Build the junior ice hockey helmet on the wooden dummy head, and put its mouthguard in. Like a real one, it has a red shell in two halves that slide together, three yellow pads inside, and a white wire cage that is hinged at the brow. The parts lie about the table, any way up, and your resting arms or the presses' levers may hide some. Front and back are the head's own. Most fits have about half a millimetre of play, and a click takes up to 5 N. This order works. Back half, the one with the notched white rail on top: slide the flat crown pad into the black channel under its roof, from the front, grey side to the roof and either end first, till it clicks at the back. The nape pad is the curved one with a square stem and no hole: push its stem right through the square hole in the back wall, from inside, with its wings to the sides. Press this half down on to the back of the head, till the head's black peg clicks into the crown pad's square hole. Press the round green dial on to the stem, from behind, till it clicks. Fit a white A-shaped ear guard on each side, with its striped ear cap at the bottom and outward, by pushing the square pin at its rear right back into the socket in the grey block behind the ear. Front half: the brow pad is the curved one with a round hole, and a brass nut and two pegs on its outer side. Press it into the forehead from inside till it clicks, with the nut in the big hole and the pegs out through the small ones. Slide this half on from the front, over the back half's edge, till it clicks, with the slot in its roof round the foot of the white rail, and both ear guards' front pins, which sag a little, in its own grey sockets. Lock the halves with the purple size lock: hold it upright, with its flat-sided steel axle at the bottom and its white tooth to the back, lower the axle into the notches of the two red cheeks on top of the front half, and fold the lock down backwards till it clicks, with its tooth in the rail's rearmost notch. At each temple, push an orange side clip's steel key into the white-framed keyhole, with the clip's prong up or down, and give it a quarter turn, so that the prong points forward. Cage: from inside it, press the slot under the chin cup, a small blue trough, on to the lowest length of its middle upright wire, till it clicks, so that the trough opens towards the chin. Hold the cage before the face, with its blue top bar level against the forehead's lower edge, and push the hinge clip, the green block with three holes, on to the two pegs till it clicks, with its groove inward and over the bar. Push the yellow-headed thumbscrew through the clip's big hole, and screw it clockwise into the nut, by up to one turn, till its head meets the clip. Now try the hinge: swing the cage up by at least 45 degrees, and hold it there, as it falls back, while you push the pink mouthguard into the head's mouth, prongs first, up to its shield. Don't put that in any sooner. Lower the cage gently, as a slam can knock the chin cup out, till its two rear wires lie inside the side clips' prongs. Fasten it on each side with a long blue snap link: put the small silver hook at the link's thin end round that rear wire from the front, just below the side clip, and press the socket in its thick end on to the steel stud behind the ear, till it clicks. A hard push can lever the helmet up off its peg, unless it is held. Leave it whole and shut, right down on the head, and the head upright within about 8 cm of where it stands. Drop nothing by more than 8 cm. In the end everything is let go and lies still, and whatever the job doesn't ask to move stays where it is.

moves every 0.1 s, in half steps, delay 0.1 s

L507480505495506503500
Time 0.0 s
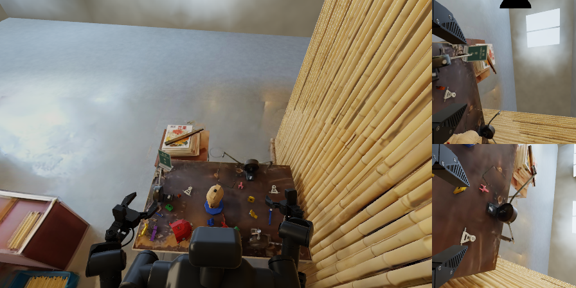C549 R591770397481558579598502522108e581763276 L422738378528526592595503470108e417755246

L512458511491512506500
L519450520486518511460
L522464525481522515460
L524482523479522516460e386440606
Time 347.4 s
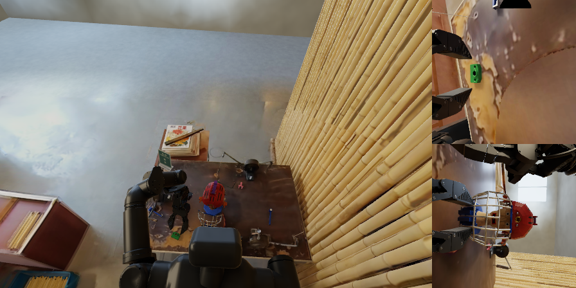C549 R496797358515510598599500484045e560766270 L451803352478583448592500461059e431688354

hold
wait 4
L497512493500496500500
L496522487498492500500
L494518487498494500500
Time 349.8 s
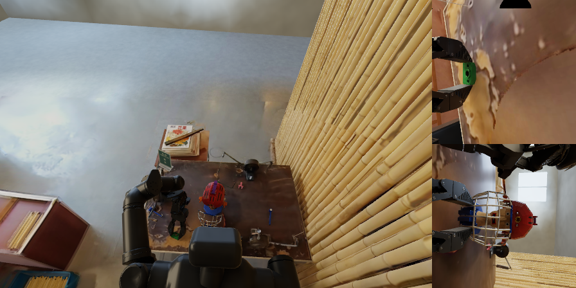C549 R496797358515510598599500484045e560766270 L450810347480582447593500464045e428692354

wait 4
R502500513 L500488502
R504500523 L500476502
R509500538500500502490 L502450500
R512498545 L500432500
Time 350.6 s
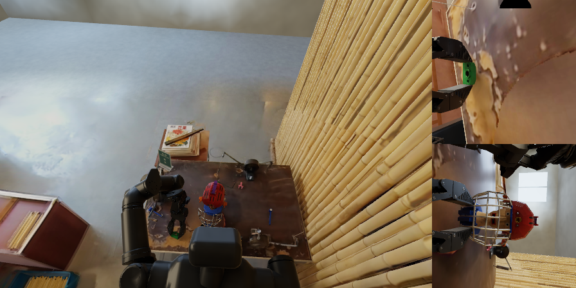C549 R496797361515510598599500485045e560766271 L450807347480582447593500464045e428690353

R510496531e502500502 L500454502
R504496513e499500496 L506476499505508495490
L512482492508516491490
L524470490515520485490e471450482
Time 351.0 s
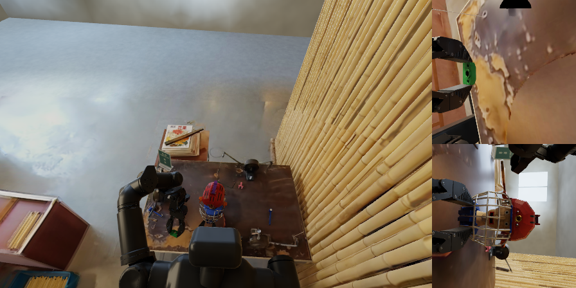C549 R498797366515510598599500485045e560766272 L450799347479584450592499460045e424682352

L529466485518524479490e456444473
L530462479523522476490
L531464477525516474490
L529466477528512473490
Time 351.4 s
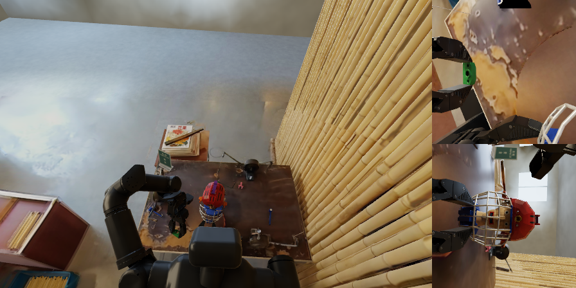C549 R498797366515510598599500485045e560766272 L454793345485593466584494447045e414673346

L527470479528510473490
L524472480528504473490
L524472482528500473490
L521476486528498473490
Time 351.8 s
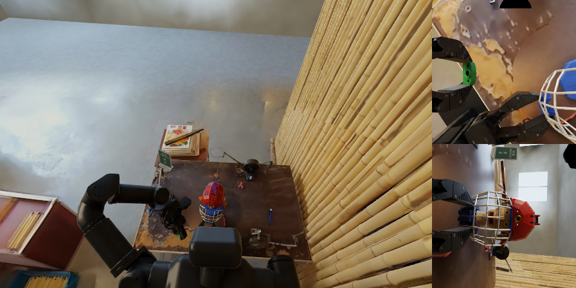C549 R498797366515510598599501485045e560766272 L459788342502599487580491441045e394672332

L518478489528496473490
L517478495528492473490
L518478500528492473490
L519478508526490472490
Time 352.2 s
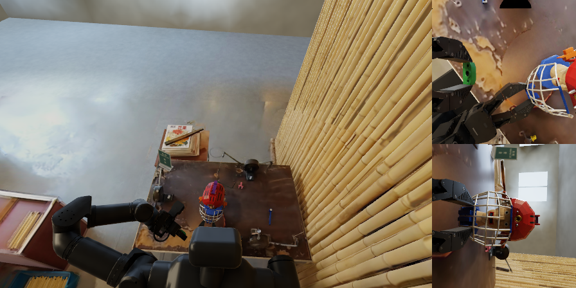C549 R498797366515510598599501485045e560766272 L462784342521597509580488441045e377684311

L520478514526490472490
L523476527528490473490
L528472532526490472490
L535470539526490470490
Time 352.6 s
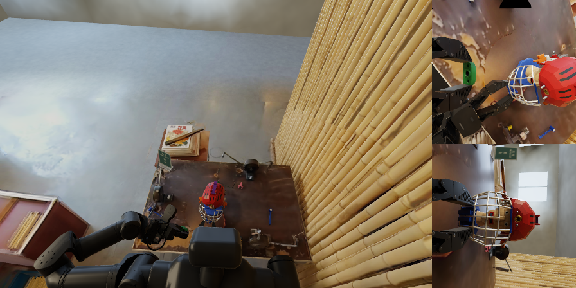C549 R498797366515510598599501485045e560766272 L466780346538588530581484444045e370707286

L539470542524492470490
L550472538520490471490
L554474535519488473490
L543482519512494482490
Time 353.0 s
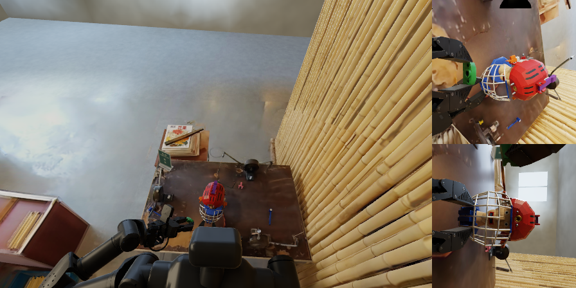C549 R498797366515510598599501485045e560766272 L474773356551571548582478446045e374721274

L546484513511490486490
L557476523517482487490e532564502
L559480509511486486490e537570497
L562476508511480494490
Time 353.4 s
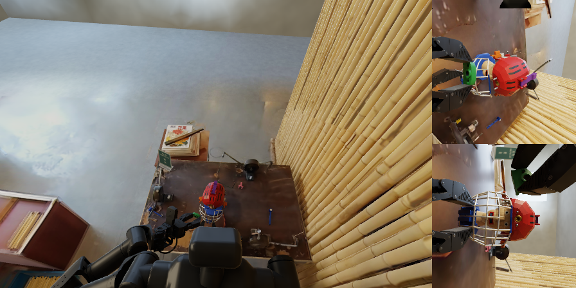C549 R498797366515510598599501485045e560766272 L483770361552561560584475452045e379731272

L561476512515472505490
L555478499510486500490
L545480499509488508490
L533484506510476520490
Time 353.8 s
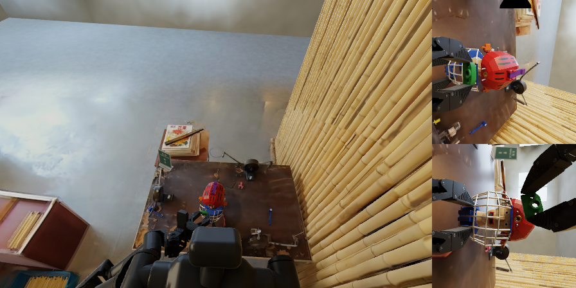C549 R498797366515510598599501485045e560766272 L492766363539556573592482465045e393748274

L539480497506488509490
L529484499504492513490
L513488509505482527490
L521496506505490515490
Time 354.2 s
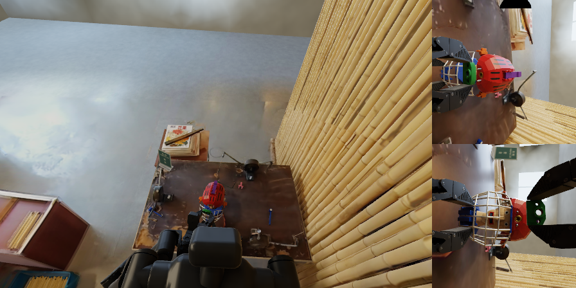C549 R498797366515510598599501485045e560766272 L496763364521557580597497477045e408760280

L517512505
L501524504e509504477
L502522502e515506474
L500520500
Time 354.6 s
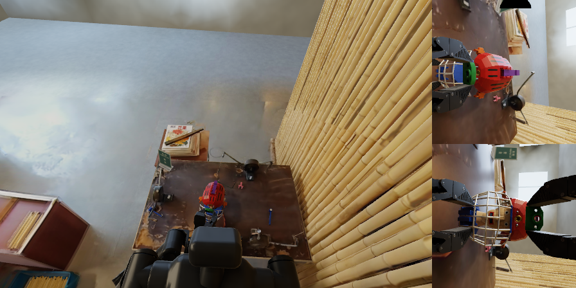C549 R498797366515510598599501485045e560766272 L498765366517556581598501479045e416764281

L500518502
L500516502
L500516502e507502487
L500510500e509504487
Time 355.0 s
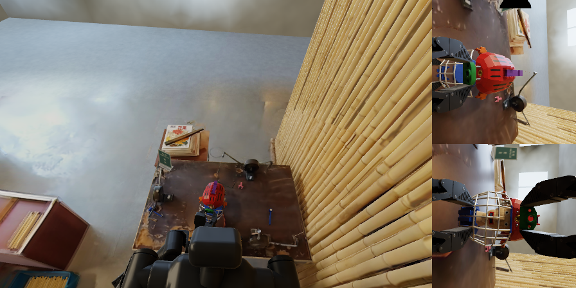C549 R498797366515510598599501485045e560766272 L498767366517556581598501479045e417764279

L498506498
hold
hold
R501500506 L501510504
R502500511 L502516511498502502490
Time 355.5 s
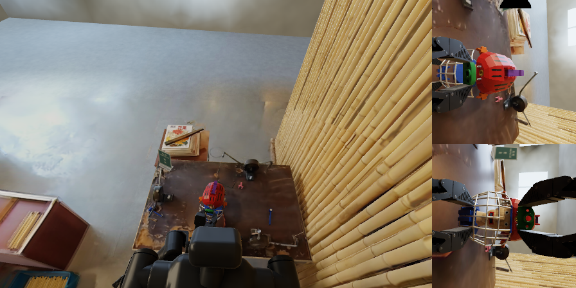C549 R498797366515510598599501485045e560766272 L498768366517556581598501479045e417764277

R504502513500498498490 L502520513
R504502513 L501516515
R506502509 L500512510
R505500507 L501510506
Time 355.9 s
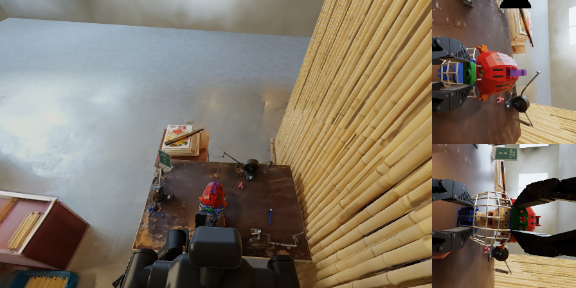C549 R498797368514510599599500486045e561766273 L499772369517557580598501478045e417764278

R503500507 L500510508498500500490e505502497
R502500509 L500512508e507502497
R503500507 L500508512
L502506513
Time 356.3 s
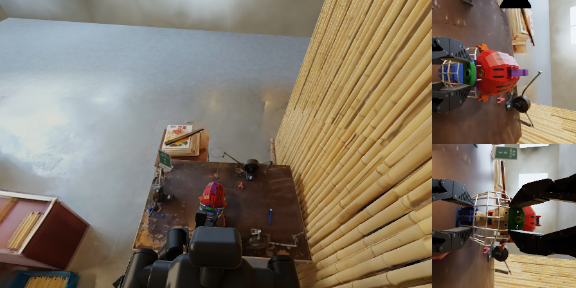C549 R498797369514510599599500486045e561766273 L499773370517557580598501478045e418765278

L502502511
L501502504
hold
hold
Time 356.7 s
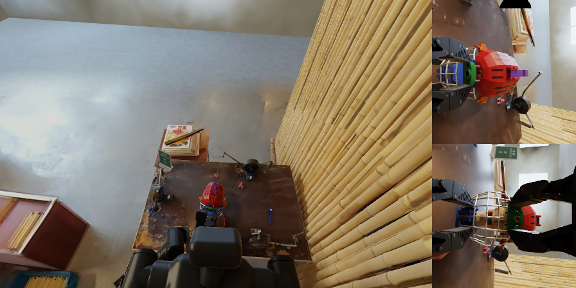C549 R498797369514510599599500486045e561766273 L499774372517558580598501478045e419765279

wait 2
L502500500
L502500502
L501500504
L501500506
L502500509
L503500507
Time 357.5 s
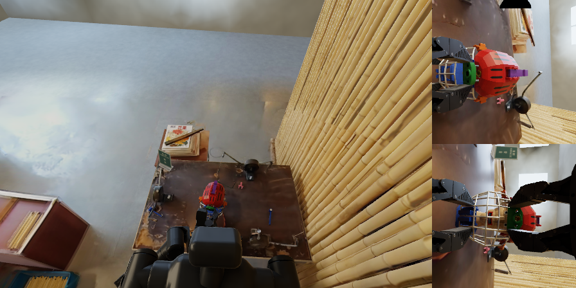C549 R498797369514510599599500486045e561766273 L500774373517558580598501478045e419765280

L503500507
L501500504
hold
hold
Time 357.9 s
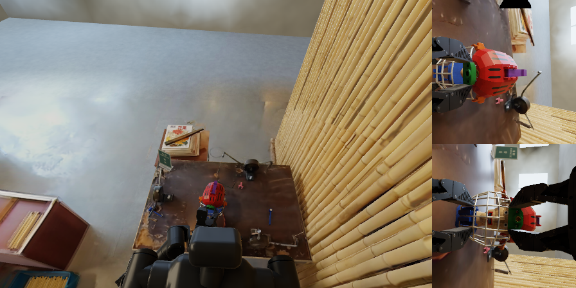C549 R498797369514510599599500486045e561766273 L500774374517557580598501478045e420765281

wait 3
L500500502
L500500502498500500490
L501500504
L501500506
L501502506
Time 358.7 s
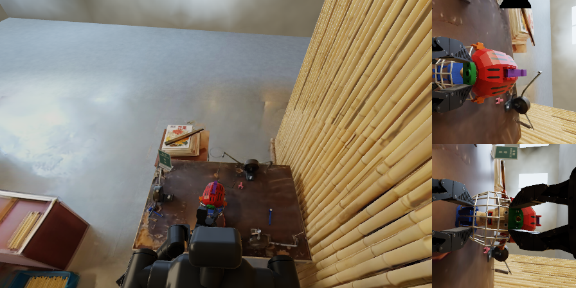C549 R498797369514510599599500486045e561766274 L500774374518558580598500478045e421765282

L501502506
L501500506
L500500500
L500500500
